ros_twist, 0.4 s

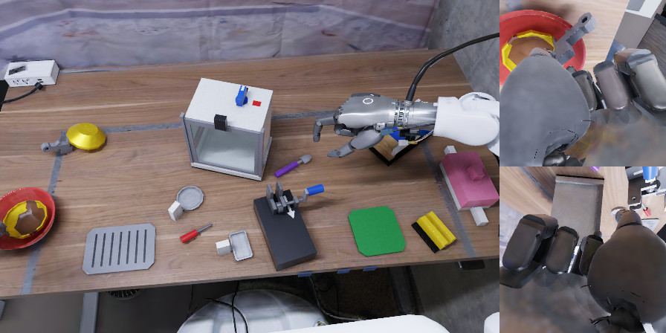R 503 -180 204, -2 50 -86, -75 -57 -32, 33, tips -33 -136 248, -31 -178 250, -9 -135 152, 11 -139 143, 32 -146 135. L 441 567 98, 4 -1 -100, 67 74 2, 26, tips -21 149 240, -20 181 239, 0 141 147, 18 145 139, 35 150 128. Camera 36 32 885, 53 -5 -84, -10 -100 0

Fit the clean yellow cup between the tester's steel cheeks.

right_twist: {linear: {x: 0.000, y: 0.000, z: 0.000}, angular: {x: 0.00, y: 0.00, z: 0.00}}
right_gripper: {position: 0.035}
right_thumb: {thumb_x: 0.000, thumb_y: 0.000, thumb_z: 0.000}
right_index: {index_x: 0.000, index_y: 0.000, index_z: 0.000}
right_middle: {middle_x: 0.000, middle_y: 0.000, middle_z: 0.000}
right_ring: {ring_x: 0.000, ring_y: 0.000, ring_z: 0.000}
right_little: {little_x: 0.000, little_y: 0.000, little_z: 0.000}
left_twist: {linear: {x: 0.149, y: -0.050, z: 0.073}, angular: {x: 0.11, y: 0.10, z: -0.22}}
left_gripper: {position: 0.036}
left_thumb: {thumb_x: -0.003, thumb_y: -0.008, thumb_z: 0.003}
left_index: {index_x: -0.002, index_y: 0.009, index_z: 0.003}
left_middle: {middle_x: 0.000, middle_y: 0.000, middle_z: 0.000}
left_ring: {ring_x: 0.000, ring_y: 0.000, ring_z: 0.000}
left_little: {little_x: 0.000, little_y: 0.000, little_z: 0.000}
